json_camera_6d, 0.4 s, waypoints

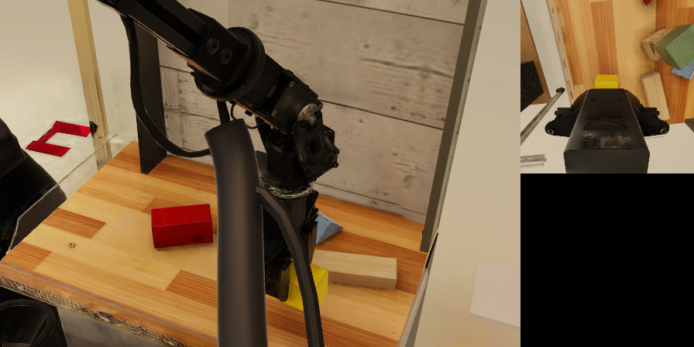R 23 83 545, 1 80 60, 50 -52 69, 29. Camera 453, 0 -81 -59
{"arm": {"position": [0.023, 0.083, 0.545], "rotation": [-0.865, -0.292, 0.408, 0.501, -0.524, 0.688], "gripper": 0.029}}

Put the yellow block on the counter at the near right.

{"arm": {"position": [0.037, 0.121, 0.552], "rotation": [-0.761, -0.384, 0.522, 0.648, -0.447, 0.616], "gripper": 0.018}}
